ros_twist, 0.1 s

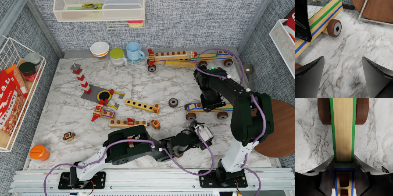R 321 -286 71, 0 -46 -89, -100 0 0, 32. L 202 -264 59, 49 -87 -1, -87 -48 -14, 69. Camera -117 3 859, 54 1 -84, -1 -100 -2

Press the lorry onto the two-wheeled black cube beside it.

right_twist: {linear: {x: 0.000, y: 0.000, z: 0.000}, angular: {x: 0.00, y: 0.00, z: 0.00}}
right_gripper: {position: 0.000}
left_twist: {linear: {x: 0.000, y: 0.000, z: 0.000}, angular: {x: 0.00, y: 0.00, z: 0.00}}
left_gripper: {position: 0.070}
